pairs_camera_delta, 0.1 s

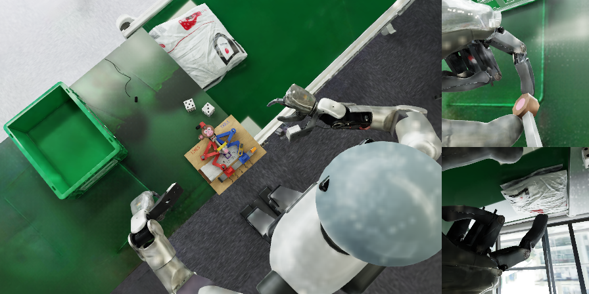R 199 -124 1049, -67 13 73, -63 -63 -46, 55, tips 96 90 104, 39 161 136, 15 103 70, -4 109 76, -20 105 68. L -221 209 1109, 33 28 90, 60 68 -43, 21, tips 93 -109 96, 40 -138 132, 15 -102 70, -3 -112 70, -17 -107 70. Camera 1236, -1 -18 -98

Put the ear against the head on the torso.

R: position x=-22 y=+18 z=-23 rotation rx=+0.9 ry=-5.9 rz=-1.5 grip=+4 thumb thumb_x=+0 thumb_y=+0 thumb_z=+0 index index_x=+0 index_y=+0 index_z=+0 | L: position x=+22 y=-24 z=-10 rotation rx=+1.9 ry=+5.8 rz=-1.5 grip=-21 thumb thumb_x=+0 thumb_y=+1 thumb_z=+0 middle middle_x=+0 middle_y=+0 middle_z=+0
